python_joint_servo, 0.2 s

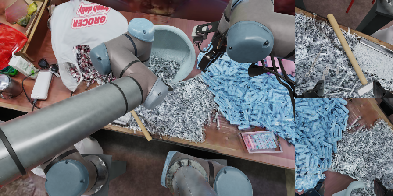R joints 76 -102 114 -102 -90 -57, 413 -217 233, 0 0 -100, -69 72 0, 88. L joints 45 -90 121 -106 -93 -54, 344 73 105, -21 14 -97, -15 97 17, 87. Camera 73 -9 753, 35 4 -94, 4 -100 -3
right.servo_j([1.325, -1.786, 1.992, -1.772, -1.577, -0.998])
right.gripper.move(0.088)
left.servo_j([0.785, -1.568, 2.104, -1.849, -1.631, -0.941])
left.gripper.move(0.087)

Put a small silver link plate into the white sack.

left.servo_j([0.707, -1.414, 2.049, -1.931, -1.642, -0.923])
